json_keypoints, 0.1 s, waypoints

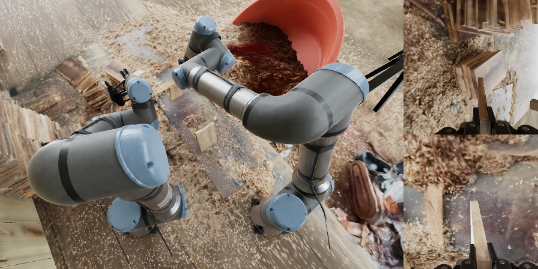R 588 90 165, 1 32 -95, -81 -55 -19, 16. L 555 334 201, 64 42 -65, 50 41 76, 12. Camera -43 -2 949, 41 1 -91, 0 -100 -2
{"right": {"points": [586.9, 51.1, 278.2, 602.5, 99.5, 168.0, 573.2, 79.6, 161.0]}, "left": {"points": [478.7, 283.7, 278.4, 563.4, 340.5, 213.1, 547.2, 327.4, 188.6]}}

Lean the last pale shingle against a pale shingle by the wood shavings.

{"right": {"points": [587.7, 51.5, 278.1, 596.2, 95.6, 166.3, 579.9, 84.6, 162.6]}, "left": {"points": [403.1, 238.4, 286.2, 476.8, 281.9, 201.4, 464.5, 272.8, 188.5]}}
